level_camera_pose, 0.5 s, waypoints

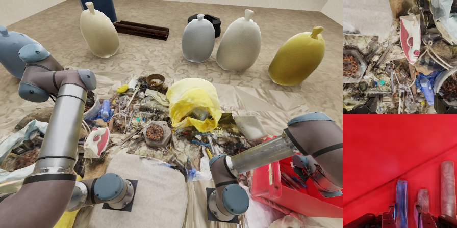R 887 998 239, 11 97 -22, -78 -5 -62, 33. L -455 554 535, 4 97 25, -99 0 15, 88. Camera 1051, 2 78 62, 100 -2 0
R722749310511597478422495438033 L386639384504597525401500515088

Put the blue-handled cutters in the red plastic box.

R722704310513598482424498435032
